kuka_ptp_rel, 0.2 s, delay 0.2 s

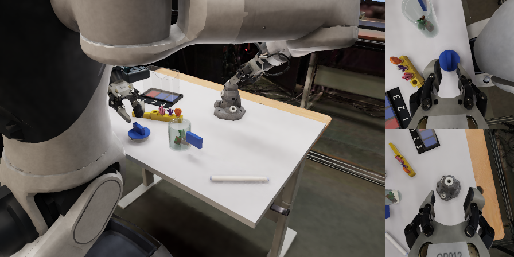R joints -2 -51 -23 -66 -15 -47 18, 539 -118 127, 14 69 -71, 98 -20 0, 71. L joints 28 -36 13 -116 48 -27 -18, 239 54 63, -12 -67 -74, -99 17 0, 35. Camera -253 -539 490, 67 52 -53, 61 -79 0

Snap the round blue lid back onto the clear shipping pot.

R: GRIP(72.5)
L: PTP_REL {A1 0.58, A2 -1.08, A3 0.16, A4 0.70, A5 0.29, A6 0.63, A7 0.03}
L: GRIP(35.6)
